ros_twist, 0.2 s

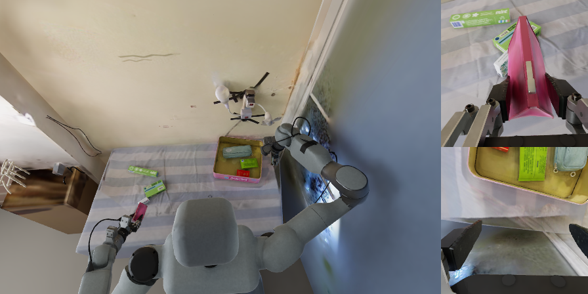R 532 -352 193, 21 1 -98, 98 3 21, 100. L 278 387 121, 73 -22 -65, -29 -96 0, 37. Camera -108 -35 1357, 53 -3 -85, -8 -100 -1

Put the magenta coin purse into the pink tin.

right_twist: {linear: {x: 0.000, y: 0.000, z: 0.000}, angular: {x: 0.00, y: 0.00, z: 0.00}}
right_gripper: {position: 0.100}
left_twist: {linear: {x: 0.000, y: 0.000, z: 0.002}, angular: {x: 0.00, y: 0.00, z: 0.00}}
left_gripper: {position: 0.000}
